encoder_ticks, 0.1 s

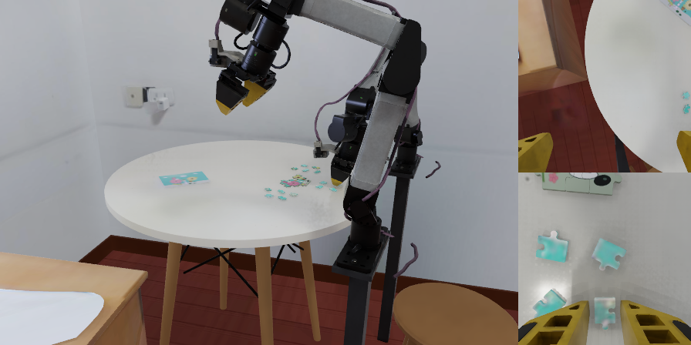R joints 68 102 58 -38 15 61, 158 -26 16, 29 2 -96, 12 -99 1, 22. L joints 13 78 98 -82 5 10, 282 360 301, 46 2 -89, 3 -100 -1, 94. Camera -147 1131 472, 41 -84 -35, -90 -44 0
2826,3206,2703,1614,2222,2737,22,2196,2938,3160,1110,2105,2162,94

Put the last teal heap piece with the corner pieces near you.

2826,3124,2702,1612,2223,2737,29,2196,2938,3160,1110,2105,2162,94
